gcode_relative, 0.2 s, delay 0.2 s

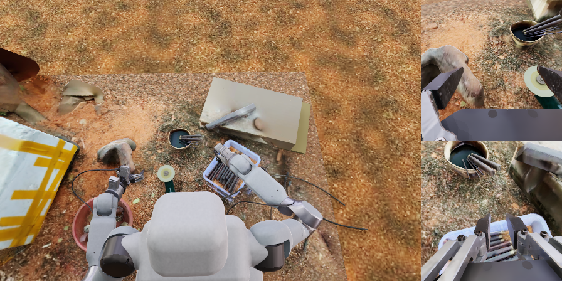R 510 -104 180, 53 31 -79, 67 -73 16, 23. L 420 330 229, 77 -22 -60, -28 -96 -1, 101. Camera -12 -34 1569, 39 -2 -92, -3 -100 1

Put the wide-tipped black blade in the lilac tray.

T1 G91 G1 X8.5 Y29.3 Z-7.2 A-1.3 B1.7 C2.7 S21.9
